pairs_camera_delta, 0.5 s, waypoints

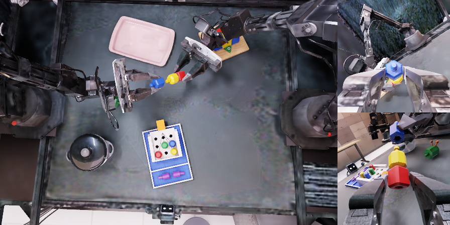R 38 -118 639, -72 67 -17, -67 -61 43, 31. L -36 -85 582, 100 -6 -5, 7 88 47, 26. Camera 708, 0 -15 -99

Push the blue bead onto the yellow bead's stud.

R: position x=-1 y=-7 z=-3 rotation rx=+0.5 ry=-0.4 rz=+0.5 grip=-10 | L: position x=+1 y=-4 z=+3 rotation rx=-0.3 ry=-0.2 rz=-0.5 grip=-11
